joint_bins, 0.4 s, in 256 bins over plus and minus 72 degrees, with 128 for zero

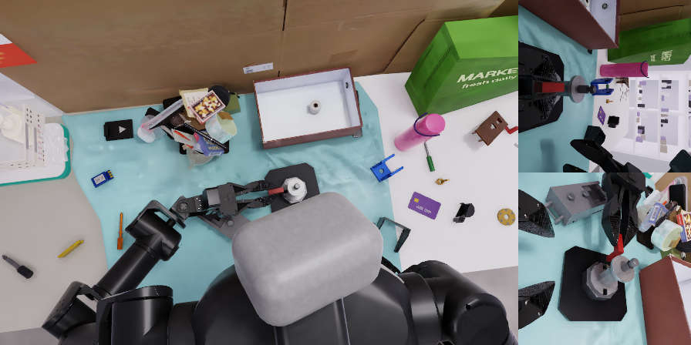R joints 70 -27 7 -148 -24 27 2, 134 -86 83, 53 50 -68, 31 -87 -39, 58. L joints 7 45 -39 -103 17 -12 -40, 245 -10 88, 9 -97 -24, -100 -9 1, 13. Camera 139 44 1116, 16 -2 -99, -12 -99 0

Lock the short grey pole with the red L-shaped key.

128 128 128 128 128 128 128 161 127 125 126 128 125 131 130 0
